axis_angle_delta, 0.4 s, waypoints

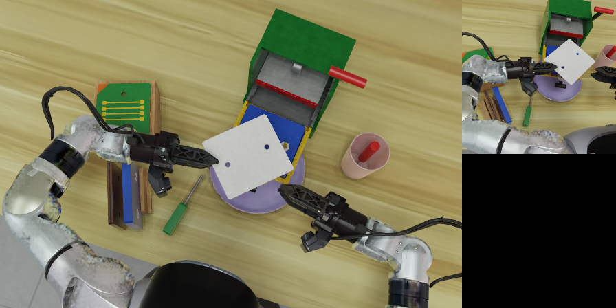R 240 -58 209, 19 98 0, 0 0 -100, 28. L 249 73 209, 12 -99 -1, 0 -1 100, 3. Camera 73 -18 978, 25 8 -97, 31 -95 0

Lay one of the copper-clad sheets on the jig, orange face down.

right position: 0.8 3.4 0.2; rotation: -0.55 -0.50 0.67 0.6; gripper: 3.0
left position: 0.0 0.0 0.0; gripper: 0.0
